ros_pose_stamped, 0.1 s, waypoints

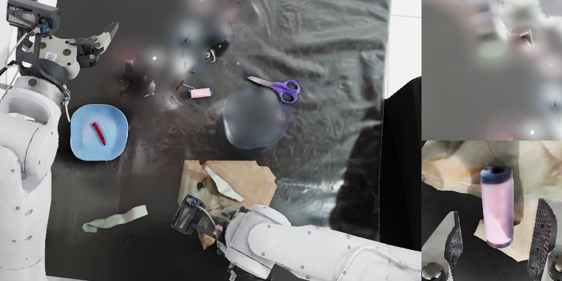R 250 -37 29, 7 20 -98, 93 -36 0, 44. L 561 251 333, 96 -14 -24, -15 -99 -2, 121. Camera 224 -5 1129, 19 2 -98, 12 -99 0
right_pose: {position: {x: 0.2502, y: -0.0369, z: 0.0292}, orientation: {x: -0.819, y: -0.564, z: -0.085, w: 0.061}}
right_gripper: {position: 0.0435}
left_pose: {position: {x: 0.5606, y: 0.2507, z: 0.3329}, orientation: {x: 0.783, y: -0.063, z: 0.617, w: 0.039}}
left_gripper: {position: 0.1206}

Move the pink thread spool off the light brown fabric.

right_pose: {position: {x: 0.2509, y: -0.0382, z: 0.0263}, orientation: {x: -0.821, y: -0.561, z: -0.090, w: 0.061}}
right_gripper: {position: 0.0433}
